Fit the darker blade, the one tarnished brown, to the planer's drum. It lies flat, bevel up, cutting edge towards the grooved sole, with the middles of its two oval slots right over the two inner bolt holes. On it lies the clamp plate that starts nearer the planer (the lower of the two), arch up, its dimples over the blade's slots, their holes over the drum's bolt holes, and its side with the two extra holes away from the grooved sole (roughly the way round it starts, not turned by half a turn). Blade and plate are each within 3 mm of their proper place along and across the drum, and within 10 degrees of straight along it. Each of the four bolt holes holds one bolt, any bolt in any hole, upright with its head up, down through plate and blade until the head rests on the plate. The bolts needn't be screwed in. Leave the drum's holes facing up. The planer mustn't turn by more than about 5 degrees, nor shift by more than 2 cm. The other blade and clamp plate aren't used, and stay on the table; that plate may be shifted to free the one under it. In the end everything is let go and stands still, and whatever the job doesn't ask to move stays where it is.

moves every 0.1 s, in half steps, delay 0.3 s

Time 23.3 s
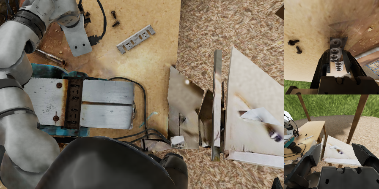C581 R569630233499531595600506499080e530641180 L453687330491598519405497470030e443621283

L514478486
L513466495
L509470501502496495490
L508482503502496495490
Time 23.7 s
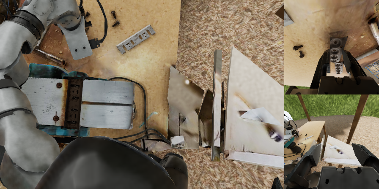C581 R569630233499531595600506499080e530641180 L454686325492599513404496471030e441620282

L507490506
L503492507
L502492506
L504492505
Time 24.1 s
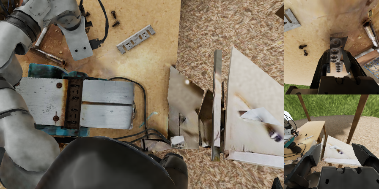C581 R569630233499531595600506499080e530641180 L455683324493599513404497471030e439619282

L502494506
L502496504
L502496504
hold
hold
